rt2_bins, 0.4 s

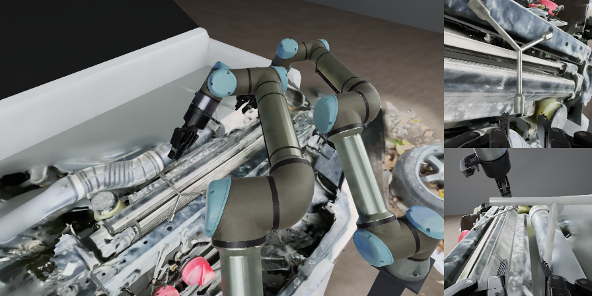R 728 -289 252, -6 97 -24, 100 4 -7, 34. L 674 97 279, 8 68 -73, -25 72 64, 32. Camera -18 610 993, 53 -57 -63, -73 -69 0

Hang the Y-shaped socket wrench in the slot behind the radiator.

0 128 128 128 128 128 128 156 130 128 126 128 128 128 161
